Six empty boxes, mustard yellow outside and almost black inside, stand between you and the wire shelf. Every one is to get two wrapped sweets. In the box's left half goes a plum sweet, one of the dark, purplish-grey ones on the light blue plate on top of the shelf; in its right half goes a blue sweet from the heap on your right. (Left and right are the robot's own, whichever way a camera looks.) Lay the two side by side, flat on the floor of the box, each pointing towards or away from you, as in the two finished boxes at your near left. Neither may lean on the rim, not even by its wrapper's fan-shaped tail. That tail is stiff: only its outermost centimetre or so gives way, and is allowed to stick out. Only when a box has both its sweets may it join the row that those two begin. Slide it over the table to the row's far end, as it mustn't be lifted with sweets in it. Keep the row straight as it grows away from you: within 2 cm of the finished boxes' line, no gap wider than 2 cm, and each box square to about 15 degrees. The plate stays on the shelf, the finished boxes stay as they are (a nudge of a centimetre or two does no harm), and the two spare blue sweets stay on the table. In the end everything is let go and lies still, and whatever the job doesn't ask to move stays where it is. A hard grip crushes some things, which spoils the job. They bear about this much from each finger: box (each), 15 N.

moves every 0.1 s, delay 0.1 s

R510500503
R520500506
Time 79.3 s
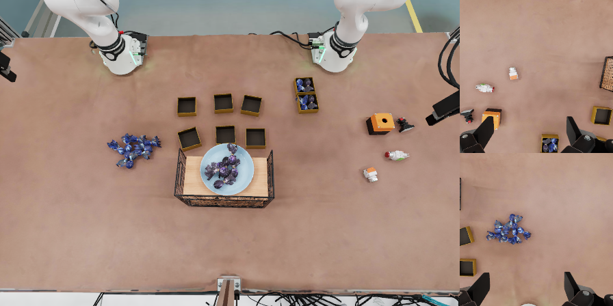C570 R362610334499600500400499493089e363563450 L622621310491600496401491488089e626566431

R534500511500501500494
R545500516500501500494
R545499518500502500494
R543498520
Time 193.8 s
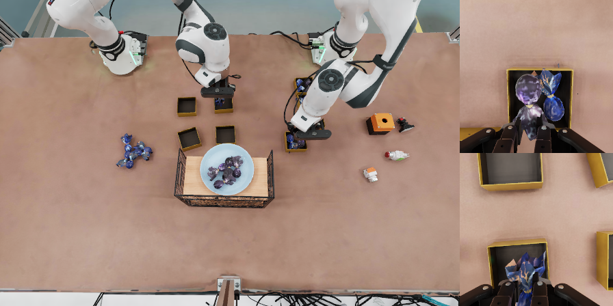C570 R486720393498600497400498500017e403578429 L570724351500600499400500498020e618572415

R502525499 L500512499
R502526498 L501511499
R501526498 L501511499
R501526498 L502511499
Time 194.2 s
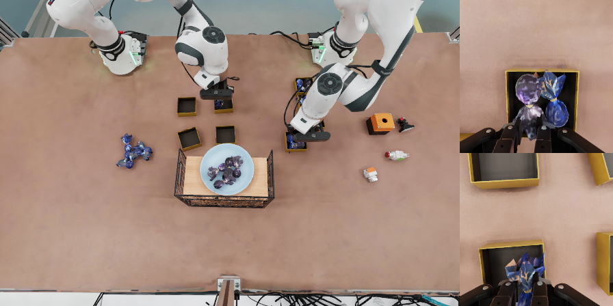C570 R485724393498600497400498500017e404579428 L571728351500600500400500498020e618574412

R503522498 L500507499
R504517498 L499504499
R505514499 L498501499
R506512499 L498499498
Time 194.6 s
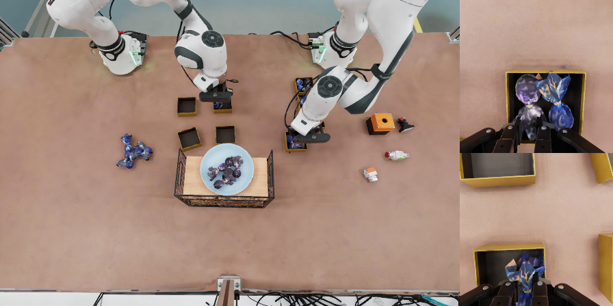C570 R484727393498600497400498500017e405580427 L572730351500600500400500498020e618575410

R506512499 L498498499
R506512499 L499499499
R505511499
R503508499
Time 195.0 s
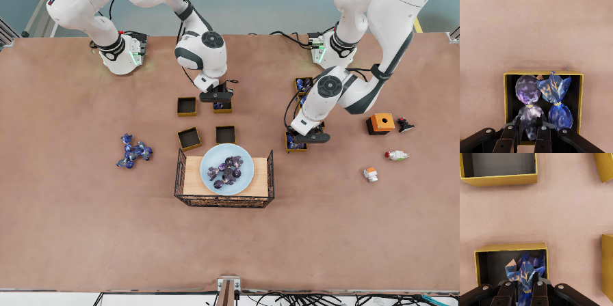C570 R484728393499600497400499500017e406581427 L571730350499600499400499498020e618575410

R503504498500500499514 L500499501500500500514
R503500498500500499508
R503498498500500500508
R502497498 L501500501500500500496
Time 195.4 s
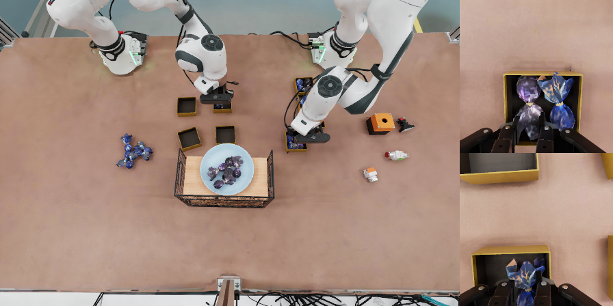C570 R485730392500600497400500500025e407582426 L571730350499600499400499498026e618575410

R501498499 L501500501500500500495
L501500501500500500495
R497500501
R497500501
